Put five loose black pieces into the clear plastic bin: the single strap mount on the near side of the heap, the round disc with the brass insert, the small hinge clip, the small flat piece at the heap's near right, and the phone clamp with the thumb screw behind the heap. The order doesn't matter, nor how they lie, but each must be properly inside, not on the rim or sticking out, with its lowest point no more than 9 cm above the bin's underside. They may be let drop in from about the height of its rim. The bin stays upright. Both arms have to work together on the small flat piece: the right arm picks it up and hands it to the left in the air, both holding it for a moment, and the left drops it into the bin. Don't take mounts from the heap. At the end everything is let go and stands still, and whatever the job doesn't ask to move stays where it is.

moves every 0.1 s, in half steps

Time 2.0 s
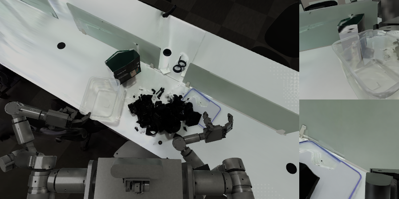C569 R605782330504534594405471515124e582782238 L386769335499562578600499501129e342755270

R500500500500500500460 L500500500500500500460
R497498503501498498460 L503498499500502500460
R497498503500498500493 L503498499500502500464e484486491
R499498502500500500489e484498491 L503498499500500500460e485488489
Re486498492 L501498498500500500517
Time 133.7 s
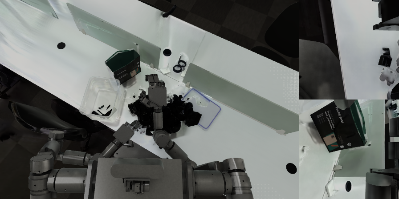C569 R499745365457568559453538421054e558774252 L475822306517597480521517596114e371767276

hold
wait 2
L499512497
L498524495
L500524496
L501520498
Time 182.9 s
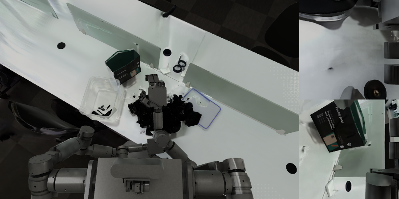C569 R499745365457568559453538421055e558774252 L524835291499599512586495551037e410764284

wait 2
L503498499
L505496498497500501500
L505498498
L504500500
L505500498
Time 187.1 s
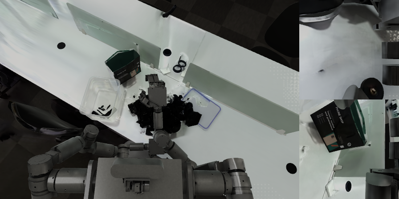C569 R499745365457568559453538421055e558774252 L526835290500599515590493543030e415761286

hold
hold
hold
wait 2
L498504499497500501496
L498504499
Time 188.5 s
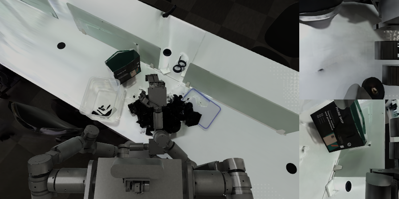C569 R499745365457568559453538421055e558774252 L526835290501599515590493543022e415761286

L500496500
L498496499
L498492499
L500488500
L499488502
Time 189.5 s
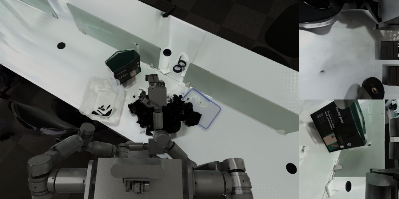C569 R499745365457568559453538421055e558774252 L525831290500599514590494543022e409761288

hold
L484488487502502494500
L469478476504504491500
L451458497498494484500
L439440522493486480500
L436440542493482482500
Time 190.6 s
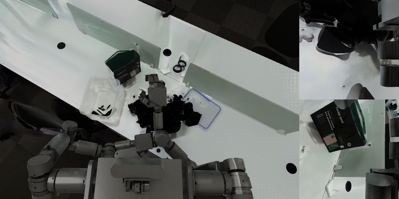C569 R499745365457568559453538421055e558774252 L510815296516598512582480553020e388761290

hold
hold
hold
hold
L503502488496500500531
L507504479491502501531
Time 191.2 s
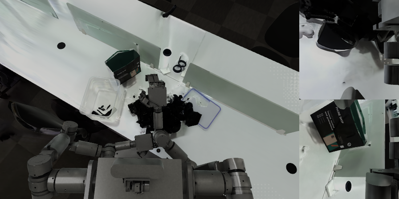C569 R499745365457568559453538421055e558774252 L510815294516598510582482554042e388762289

L509504478491502501513
L509504480493502501500
L506502481493502501500
L505502483494500499500
L506504485494500499500
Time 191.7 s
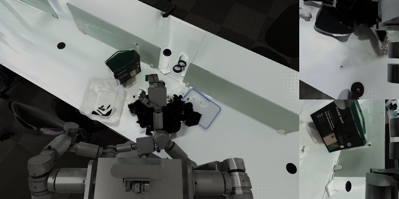C569 R499745365457568559453538421055e558774252 L512816288515599503583486553049e389763288

L505502489
L504502491497502501500
L505502489496502500500
L505502489
L502502490497500501500
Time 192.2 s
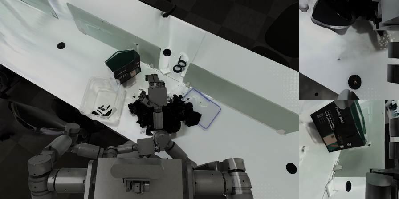C569 R499745365457568559453538421055e558774252 L513817285515599499584488553049e391764287

L502502490496500500500
L503502493
L502500494497502501500
L502500494
L502502494
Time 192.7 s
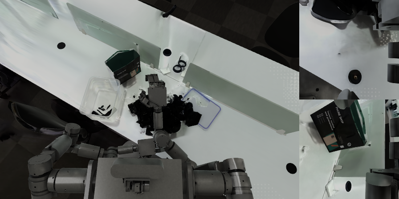C569 R499745365457568559453538421055e558774252 L514817284514599497584489553049e391764287

L502502494498500499500
L502500496
L502500496
L502500496498500499500
L502502494
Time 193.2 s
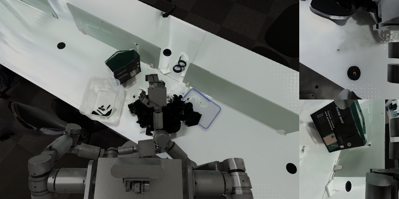C569 R499745365457568559453538421055e558774252 L514817282515599495584490553049e392764286

L502502496497500501500
L502500496
L502500496
L502500494
L502502496498500499500
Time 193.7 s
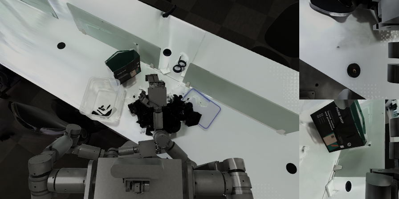C569 R499745365457568559453538421055e558774252 L515818281514599494584491553049e392765286

L502502496
hold
hold
hold
hold
L505510504503504503486
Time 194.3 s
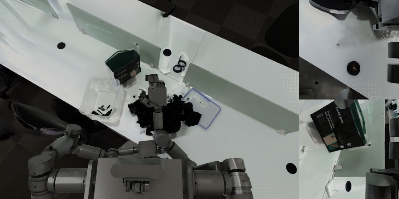C569 R499745365457568559453538421055e558774252 L515818281514599493585492553040e393765286

L508520508508506508486
L509522510510506507506
L509520508508506506500
L509516508508504506500
L508514506507504503500
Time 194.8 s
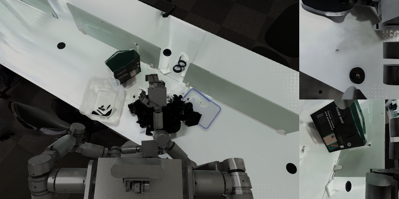C569 R499745365457568559453538421055e558774252 L517823283508600500587493548033e398763288

L507514505507504505500
L508512508508504506500
L507512505507504505500
L507512505506504502500
L505510504506502502500
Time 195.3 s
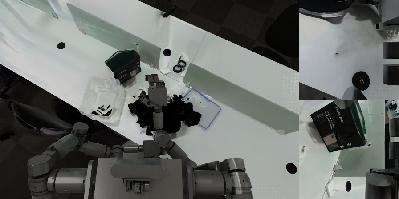C569 R499745365457568559453538421055e558774252 L519827285504600506589493544034e402762289

L505508504505502504500
L505506504503502503500
L504506502
L502506501504502502500
L502506501506504502500
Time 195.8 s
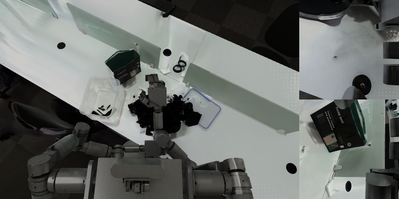C569 R499745365457568559453538421055e558774252 L520829285502600510590494543034e403762289

L502506501
L501506503503502503500
L501506503
L502504501503502503500
L502504501
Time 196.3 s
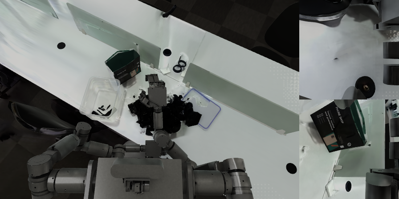C569 R499745365457568559453538421055e558774252 L520830286500599512591495541034e405761289

L500504500502502501500
L502502501504502502500
L502504501
L500506500502502501500
L502504501504502502500
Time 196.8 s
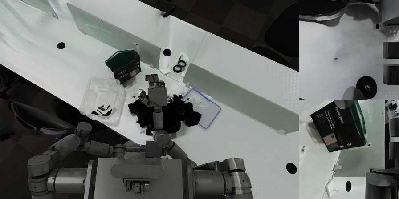C569 R499745365457568559453538421055e558774252 L520831286499599515592495539034e406761289

L502504501
L502504501501502503500
L501504503
hold
hold
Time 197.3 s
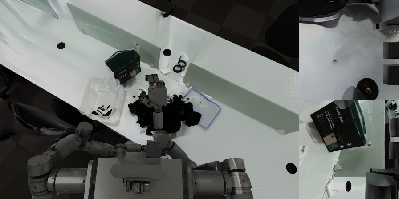C569 R499745365457568559453538421055e558774252 L521832286497599516592496538034e407760290

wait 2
L500502500
L500504500
L500504500
L500506500
L500506500
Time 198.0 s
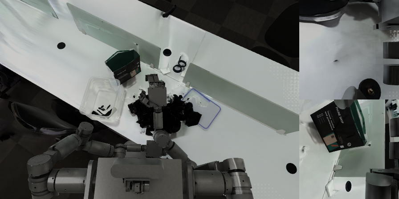C569 R499745365457568559453538421055e558774252 L521833287497599516592496538034e408760290

L500504500
L500504500
L500504500
L502504501
L500504500
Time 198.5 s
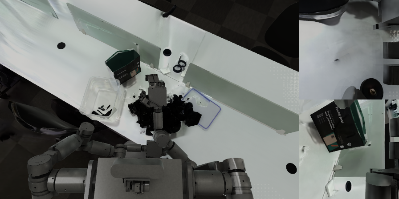C569 R499745365457568559453538421055e558774252 L521834287497599516592496538034e409760289

L500504500
hold
hold
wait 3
L500502500504500500496
L501504498509500499500
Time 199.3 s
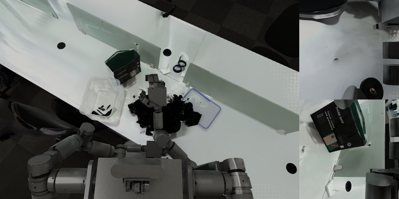C569 R499745365457568559453538421055e558774252 L521835286498598519593495538030e409761289

L499504497
hold
hold
hold
L499502502
L499504502
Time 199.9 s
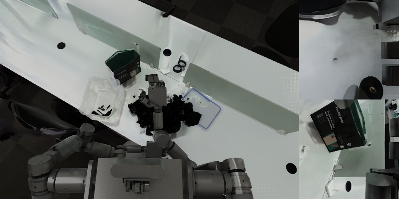C569 R499745365457568559453538421055e558774252 L521835286498598520592494538029e409761288

hold
L500504500
L500504500
hold
hold
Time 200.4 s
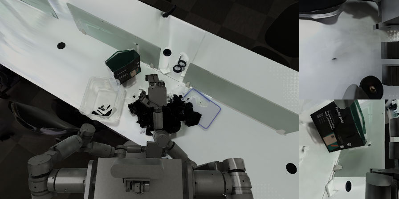C569 R499745365457568559453538421055e558774252 L521835286499598520592494538029e410761288

hold
hold
L497504501498500504500
L498506499
L498504499
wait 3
L499494502501500503500
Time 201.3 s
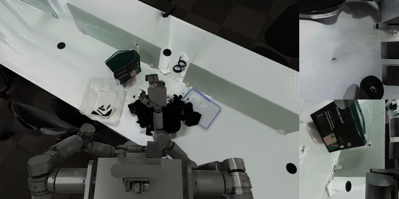C569 R499745365457568559453538421055e558774252 L521835286497598520593495537029e410761288

L499488502
L499492502
L498500504
hold
hold
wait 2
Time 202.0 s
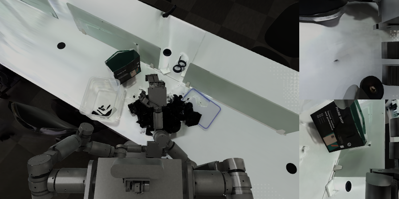C569 R499745365457568559453538421055e558774252 L521835287496598520593496537029e408761288

L500500500500500500507
L500500500500500500507
L499500502
L498500504
hold
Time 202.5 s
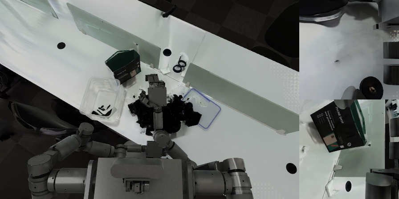C569 R499745365457568559453538421055e558774252 L521835287496598520593497537034e408761289

hold
hold
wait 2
L498500504
L498500506
hold
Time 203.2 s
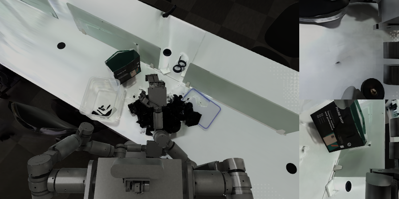C569 R499745365457568559453538421055e558774252 L520835287496598519593497537034e408761289

hold
L500502500
hold
hold
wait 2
L500502500500500500495
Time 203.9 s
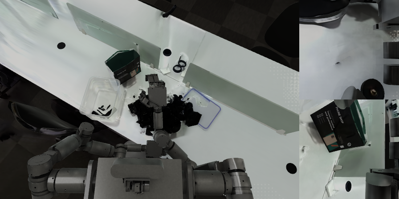C569 R499745365457568559453538421055e558774252 L521835288496598519593497538033e409760289

L500506500500500500495
L500506500
L498504499
L498504499
L498506499
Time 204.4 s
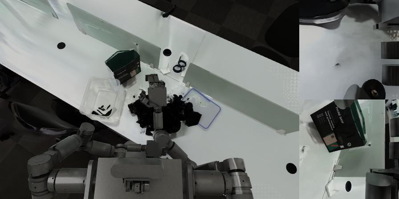C569 R499745365457568559453538421055e558774252 L521835288497598520593495537028e409760289

L498504499
hold
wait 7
L498502499499500502505
L498502499499500502505
hold
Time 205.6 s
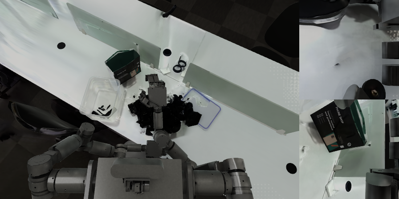C569 R499745365457568559453538421055e558774252 L521835288497598521593495537030e409761289

hold
hold
hold
L501502498505498504500
L501502498510498507500
hold
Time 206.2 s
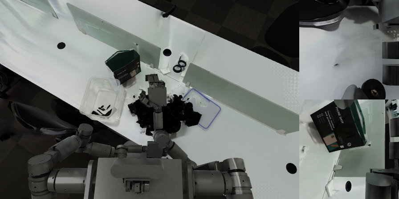C569 R499745365457568559453538421055e558774252 L521835288494597525592496538031e408762287

L498504499
hold
hold
L496498498
L496494500
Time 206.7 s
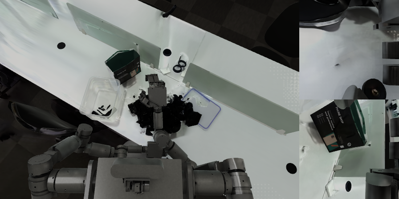C569 R499745365457568559453538421055e558774252 L521835288493597525592496538032e407763287

L496498500
hold
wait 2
L501502498
L503504499
hold
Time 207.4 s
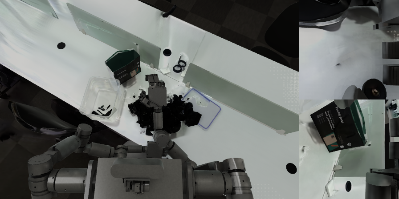C569 R499745365457568559453538421055e558774252 L521835288493597525592497538031e407763287

hold
hold
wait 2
L500502500500500500496
hold
hold
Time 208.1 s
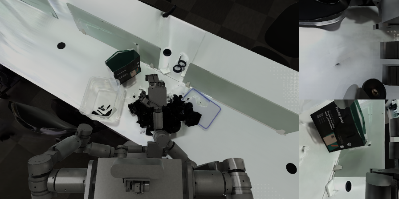C569 R499745365457568559453538421055e558774252 L521835288493597525592496538028e407763287

hold
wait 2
L498502499499500502494
L498504499499500502494
L500502500500500500505
hold
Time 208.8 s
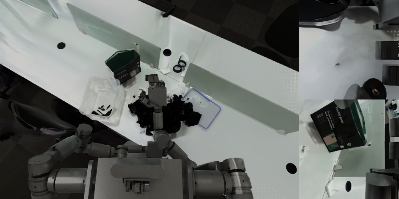C569 R499745365457568559453538421055e558774252 L521835288493597525592497538023e407763287

hold
hold
L498500499
L498496499
L498494499
L500492500
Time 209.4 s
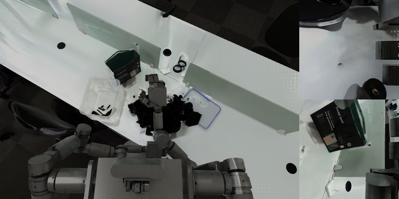C569 R499745365457568559453538421055e558774252 L520835288492597525592498538023e406763286

L498492499
L500490500
L500490500
L500488500
L500492500
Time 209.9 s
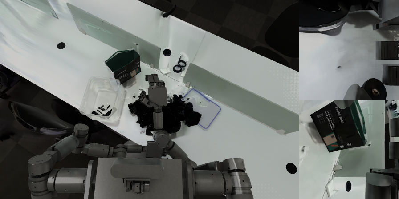C569 R499745365457568559453538421055e558774252 L520832288492597525592498538023e404764286

hold
hold
hold
L501492498502500496500
L501484498503500493500
L494470504504496486500
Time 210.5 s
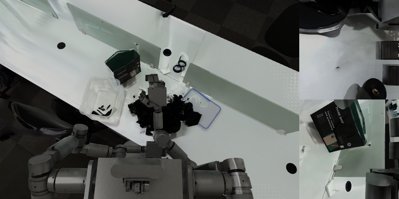C569 R499745365457568559453538421055e558774252 L520829287496597526592494538023e402764286

L488454508504494480500
L473444523499490476500
L462434538494486473500
L456438547492484479500
L452442551488482482500
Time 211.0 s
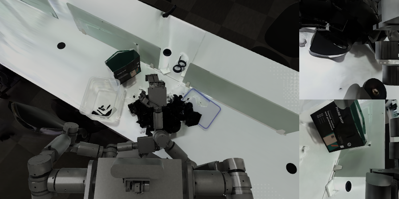C569 R499745365457568559453538421055e558774252 L511813295514596522584477549023e388763288

L449448554487482484500
L449452559488482486500
L448452561488482486500
L447452562488482488500
L463468545491486492500
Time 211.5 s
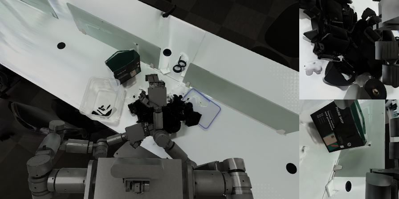C569 R499745365457568559453538421055e558774252 L498800311523596515571473565023e374758289

L479484524495492496500
L483488519497494497500
L484486517497496497500
L484488517497494497500
L483488519495494496500
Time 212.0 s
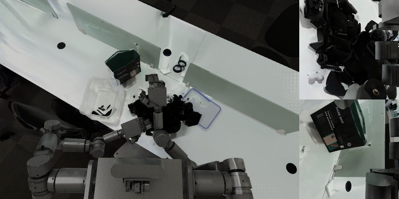C569 R499745365457568559453538421055e558774252 L494797316526596512566473570023e370757289

L487490516496496498500
L487488516498496499500
L484486517497494497500
L483488519497494497500
L483488519495494496500
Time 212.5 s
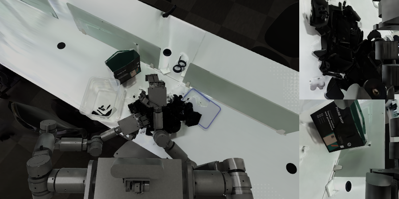C569 R499745365457568559453538421055e558774252 L489794320527596511562474574023e367755289

L483488519497494497500
L484488517496494498500
L487490516496496498500
L485490515497496497500
L484488517497494497500
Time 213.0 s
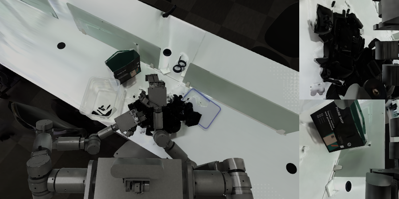C569 R499745365457568559453538421055e558774252 L485791325529595509558475578023e363753289

L483488519496494498500
L481488518496494498500
L482488516497494497500
L483488519497494497500
L487490516498494499500
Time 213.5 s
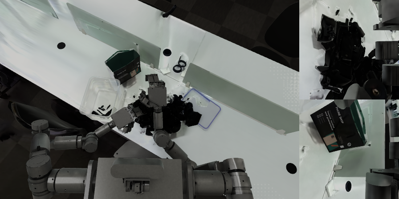C569 R499745365457568559453538421055e558774252 L481787330531595508553476582023e360751288

L485492515498494499500
L482492516497494497500
L481490518497494497500
L481488518496494498500
L481488518496494498500
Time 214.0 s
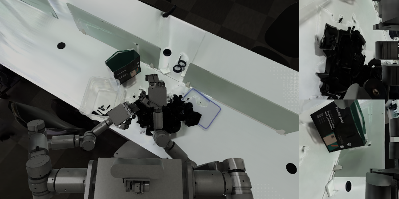C569 R499745365457568559453538421055e558774252 L476784334533594507547477585023e357750288

L481490518497494497500
L486492513
L486492513498496499500
L482490516496494498500
L480490517496492498500
